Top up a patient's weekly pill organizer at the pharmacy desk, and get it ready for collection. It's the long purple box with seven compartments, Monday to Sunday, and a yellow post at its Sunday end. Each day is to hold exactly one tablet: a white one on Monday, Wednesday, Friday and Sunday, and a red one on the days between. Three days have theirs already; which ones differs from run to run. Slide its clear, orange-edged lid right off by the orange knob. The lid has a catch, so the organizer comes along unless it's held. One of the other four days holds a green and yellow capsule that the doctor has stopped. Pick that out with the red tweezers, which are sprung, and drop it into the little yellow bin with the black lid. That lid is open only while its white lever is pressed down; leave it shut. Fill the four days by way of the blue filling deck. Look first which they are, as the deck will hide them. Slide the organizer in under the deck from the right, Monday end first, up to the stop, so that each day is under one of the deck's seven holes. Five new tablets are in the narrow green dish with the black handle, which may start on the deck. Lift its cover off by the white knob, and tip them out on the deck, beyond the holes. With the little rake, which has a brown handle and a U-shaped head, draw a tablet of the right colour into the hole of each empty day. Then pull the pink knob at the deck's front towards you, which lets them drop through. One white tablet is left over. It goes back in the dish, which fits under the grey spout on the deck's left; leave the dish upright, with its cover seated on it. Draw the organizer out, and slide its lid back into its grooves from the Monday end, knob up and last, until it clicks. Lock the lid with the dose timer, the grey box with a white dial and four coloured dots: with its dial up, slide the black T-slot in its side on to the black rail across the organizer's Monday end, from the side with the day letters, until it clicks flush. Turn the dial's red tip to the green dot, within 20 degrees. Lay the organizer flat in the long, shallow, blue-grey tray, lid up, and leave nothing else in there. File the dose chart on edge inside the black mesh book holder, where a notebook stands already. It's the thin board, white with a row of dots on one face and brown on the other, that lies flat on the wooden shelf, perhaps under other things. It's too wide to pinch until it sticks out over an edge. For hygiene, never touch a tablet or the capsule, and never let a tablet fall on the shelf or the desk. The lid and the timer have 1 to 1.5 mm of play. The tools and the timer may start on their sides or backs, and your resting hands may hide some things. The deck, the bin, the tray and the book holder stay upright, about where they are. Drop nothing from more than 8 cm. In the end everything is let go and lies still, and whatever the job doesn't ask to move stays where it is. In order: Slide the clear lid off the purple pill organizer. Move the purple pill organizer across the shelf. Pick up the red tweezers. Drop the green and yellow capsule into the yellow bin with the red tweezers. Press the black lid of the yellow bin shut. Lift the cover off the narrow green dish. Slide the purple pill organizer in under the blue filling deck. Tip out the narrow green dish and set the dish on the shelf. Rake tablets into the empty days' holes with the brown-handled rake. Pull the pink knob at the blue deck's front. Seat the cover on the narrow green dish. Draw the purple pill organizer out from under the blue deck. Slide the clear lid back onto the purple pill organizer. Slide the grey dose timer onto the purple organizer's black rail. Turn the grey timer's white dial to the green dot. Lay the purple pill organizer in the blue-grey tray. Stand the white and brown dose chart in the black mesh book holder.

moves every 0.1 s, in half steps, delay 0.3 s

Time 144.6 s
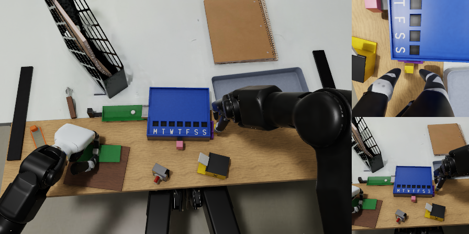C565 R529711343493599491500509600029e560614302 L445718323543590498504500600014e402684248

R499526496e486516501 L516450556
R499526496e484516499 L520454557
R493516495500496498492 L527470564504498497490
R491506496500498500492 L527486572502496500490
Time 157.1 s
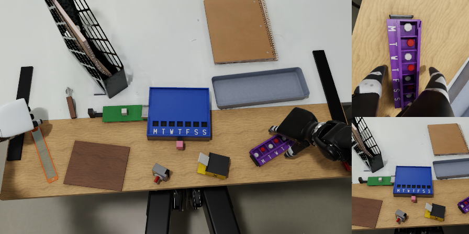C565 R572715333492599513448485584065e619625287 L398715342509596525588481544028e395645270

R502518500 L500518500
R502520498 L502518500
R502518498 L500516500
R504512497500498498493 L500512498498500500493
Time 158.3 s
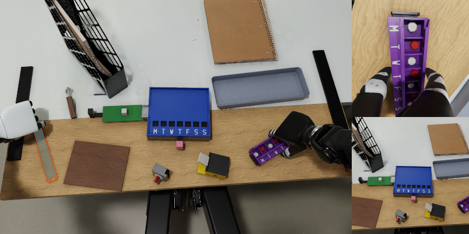C565 R572720332491599512448485584051e618629288 L399719343509596525588481544016e399651273

L499504496
L499502496
L499502496
L498502498
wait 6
R508498500500492500490 L501480496
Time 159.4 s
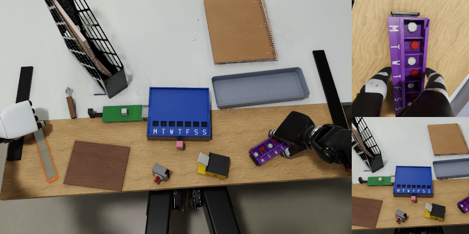C565 R572720332491599512447485584051e618629288 L398719343509596525587480545016e398650272

R519496502500486500490 L506456491500498500490
R523496503500486500490 L520458480502484498490
R526498505502486500490 L526464478505470497490
R523498503502486500490 L536466476507466496490
R523500503500486500490 L539470474507464496490
R517498503500494500490 L541472473507464494490
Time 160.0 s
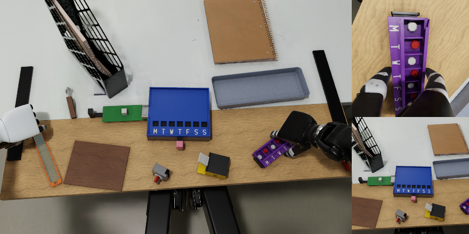C565 R574720332490599511439485577051e619628287 L400718338504598521583485554016e392643266

R509498504 L541478471507464494490
R503498504 L539480474505464495490
L543480473505464495490
L544482477505464495490
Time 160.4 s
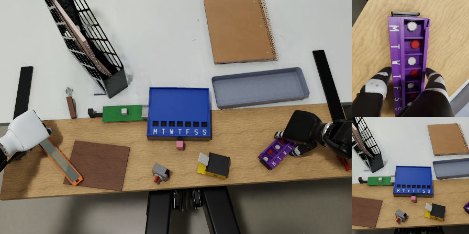C565 R576720332488599511433484572051e620628286 L406716332497597523566484574016e385637257

L547484480505466495490
L547488480505468495490e496572470
L549492480505470493490
L545504470502468489490
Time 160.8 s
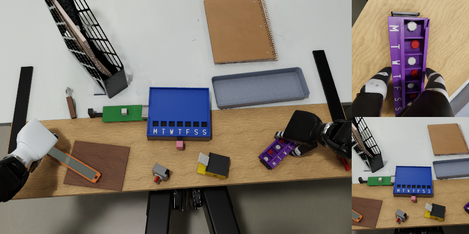C565 R577720332489599511433484572051e620627286 L411714325490597522543484589016e384638253

L540512465500468492490e523620465
L543508471502468491490e533616473
L547510470502470489490
L550510473502472489490
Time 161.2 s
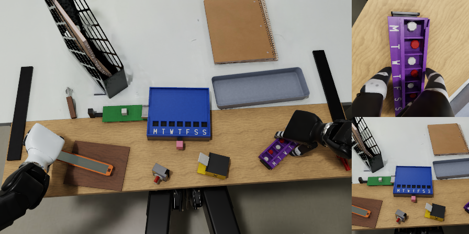C565 R577720332489599511433485572051e620627286 L416712321483596521522483596016e385653248

L547502480504472489490e555590499
L545502483507476486490
L535504491505488487490
L520502500502496491490
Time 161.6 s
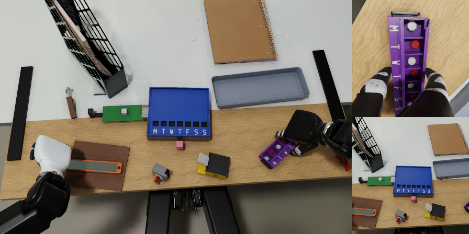C565 R577720332489599511433485572051e620627286 L421713314479596517500483599016e391671245

L508492509505498495490e509514496
L504490509505498495490e507510496
L506492509
L506492509
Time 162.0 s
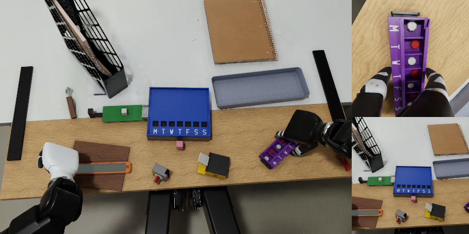C565 R577720333489599511433485573051e620627286 L426715312482597516492482598016e397680244

L504492507
L503494505
L503496504
L503498504
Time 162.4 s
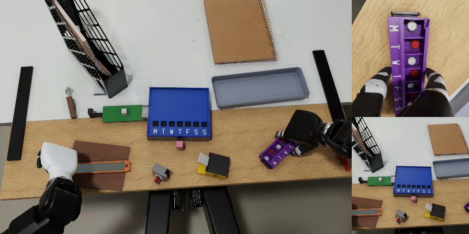C565 R577720332489599511433485573051e620627286 L426715312483597516491482598016e397681243

hold
hold
R500500498 L503508495504496499490
L507504494498490502490
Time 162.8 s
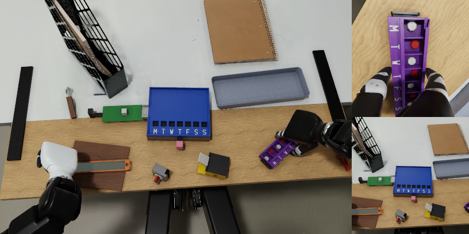C565 R577720332489599511433485573051e620627286 L426714312483597517491481598016e398682243

L514508487495484503490e803716434
R500500498 L515508485493480506490e832718438
L509540453486468493490e795670444
L495570434478468490490
L503570446481480488490
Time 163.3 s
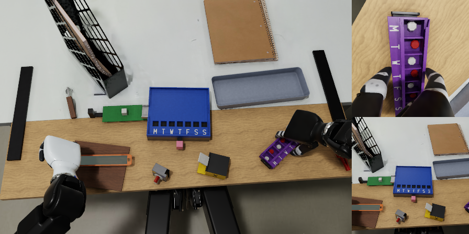C565 R577720332489599511433485573051e620627286 L428709317479595525495473596016e409691241

L511544475490494492490
L500524492e475496487
L497514496e458490492
L493508495497500505521
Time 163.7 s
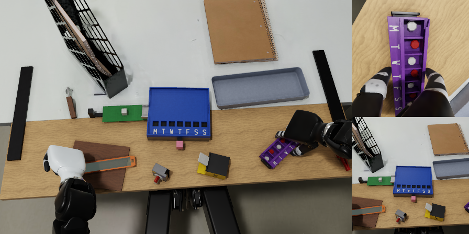C565 R577720332489599511433485573051e620627286 L429716311481597516481481596016e439710235

L491506494497500505521
L495506495498500502511
L495506495
L495504495
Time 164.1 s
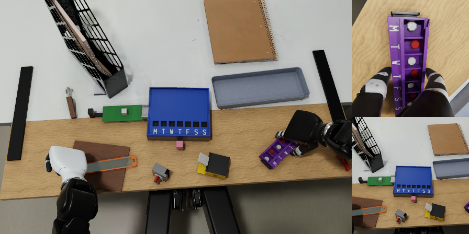C565 R577720332489599511433485573051e620627286 L430718311481597516481480596020e436709234

L495502497
hold
hold
hold
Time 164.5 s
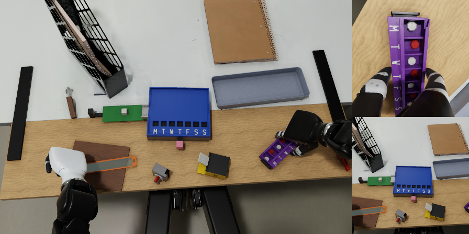C565 R577720332489599511433485573051e620627286 L430718311481597516481481596026e435709233

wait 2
L501490506498510498507
L500480510497518496507
L496472509497526496505e431472512
L493468507497534496500
L486470503496536499500
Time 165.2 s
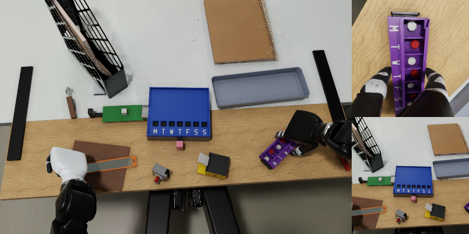C565 R577720332489599511433485573051e620627286 L430719311483598514485483597028e433708233

L486474503498536498500e402444500
L487478505498534498500e397434497
L482482502496534499500
L484484503496536499500
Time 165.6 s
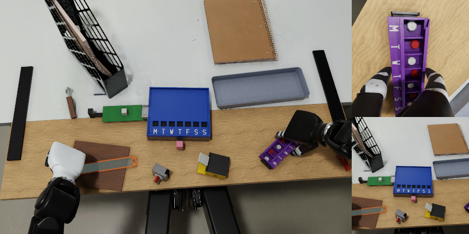C565 R577720332489599511433485573051e620627286 L432715311492599514508487599029e419702234

L488486502496536499500e422426500
L488486502495536497500e423418502
L482488502494536499500
L484490503496534499500
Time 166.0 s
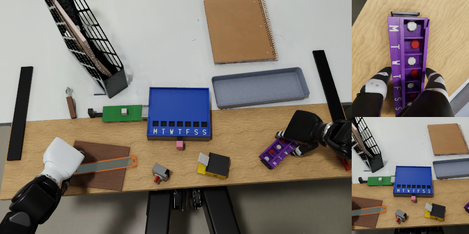C565 R577720332489599511433485573051e620627286 L432712311501599512533488594029e403690233

L486492503496536499500
L486494503494536499500e439370533
L480494504494536499500
L480490510496536501500
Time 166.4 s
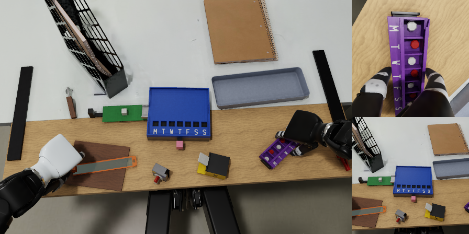C565 R577720332489599511433485573051e620627286 L433711311509599509555488582029e390674234

L482490512496536499500
L487490515498536498500
L486486521500536500500
L495484524500536498500
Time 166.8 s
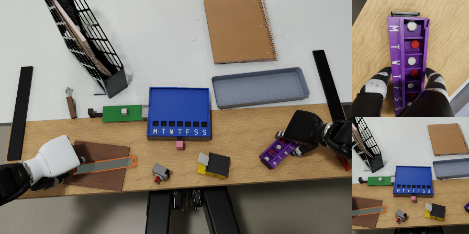C565 R577720332489599511433485573051e620627286 L433713310516599500575488565029e382652242

L499484525500538498500
L501486526499538496500
L507490523499538496500
L506494519497538496500
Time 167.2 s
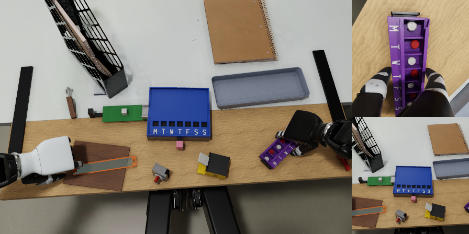C565 R577720332489599511433485573051e620627286 L430714309518598493588487545029e384637254

L508496517497538495500
L509498514498524498500
L508498511500508500500
L507498505
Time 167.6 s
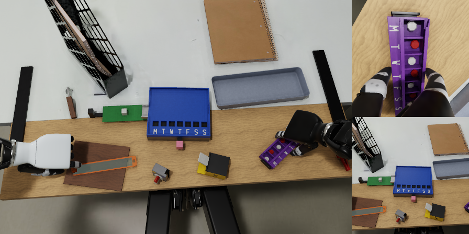C565 R577720332489599511433485573051e620627286 L430713311520597485596483520030e391632266

L505498503
L504498501
L506498501
L504498501
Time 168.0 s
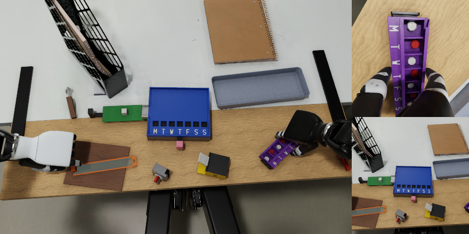C565 R577720332489599511433485573051e620627286 L430714312519597484598483514030e394632271

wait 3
L502508500500500500495
L502514500500500500495
L502518498
L500516498e513496516
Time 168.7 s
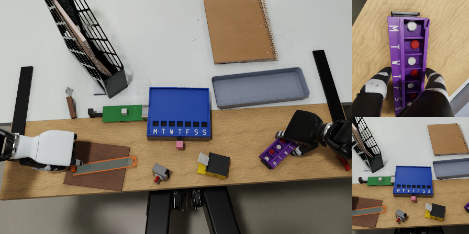C565 R577720332489599511433485573051e620627286 L431713312519597484598483514030e394632271

L500516498e516492519
L500516498
L503510504
L502510502
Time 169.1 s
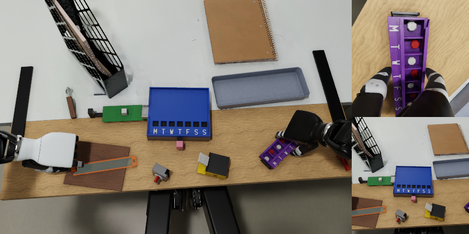C565 R577720332489599511433485573051e620627286 L431717312519597483597483514030e395633272

L502506500500498500493
L500504500500498500493e508496509
L498502500500498500487e507496507
L500502498498500500488
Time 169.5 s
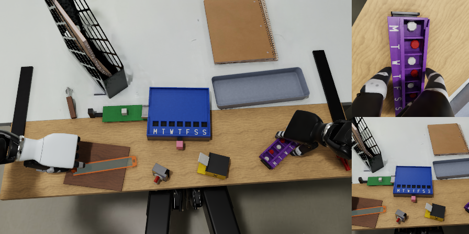C565 R577720332489599511433485573051e620627286 L431718312519597484598483513028e397632274

L503496504500500498491
L502498502500500498494
L500500502500500500495
L500500502500500500495
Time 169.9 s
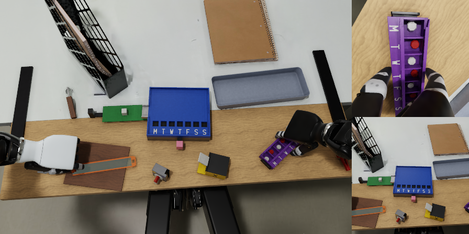C565 R577720332489599511433485573051e620627286 L431719312518597483598484514012e398632275

L500500500500500500495
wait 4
L504478497500498500493
L507458494500496500493
L524442495500492500493
L536438495502490502493
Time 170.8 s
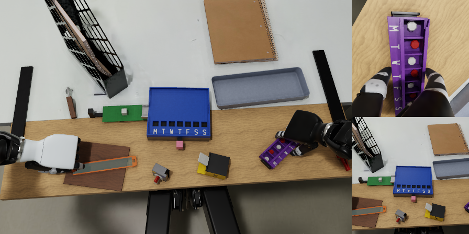C565 R577720332489599511433485573051e620627286 L431719312519597483598484514012e398631275

L551434492502490500493e500430490
L555432491502490500493e507430493
L530456498
L511478502
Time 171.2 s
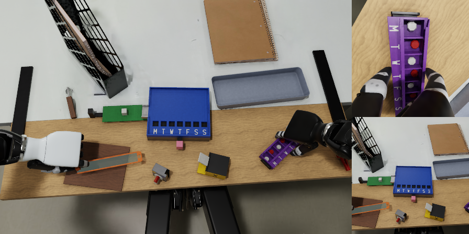C565 R577720332489599511433485573051e620627286 L438709310520597483597484520012e396624273

L496496503
L494502499
L494504501
L494504501
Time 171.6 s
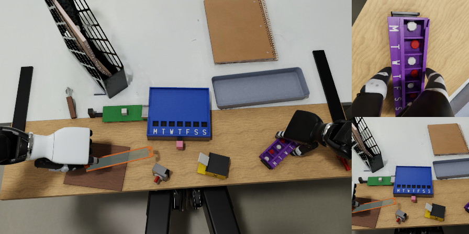C565 R577720332489599511433485573051e620627286 L444702309521597485596483522012e397616272

L496502501
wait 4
L529498492500496500493
L558496482500490500493
L578492472498492498493
L556490482
L554490485500496500493
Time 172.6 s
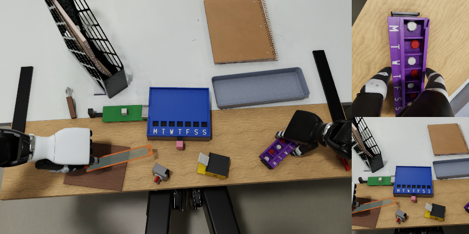C565 R577720332489599511433485573051e620627286 L445703309519597486595485526012e397615272

L566492482500490500493
L583488475500494498493
L584492473500494498493
L584492473500494498493
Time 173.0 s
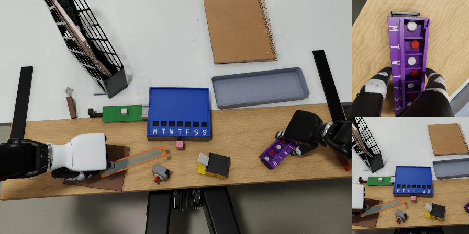C565 R577720332489599511433485573051e620627286 L455702306519597487593486534012e398615273

L583494469500494498493
L583496469498494498493
L583498467498494498493e527548533
L581498469498494498493e525558532
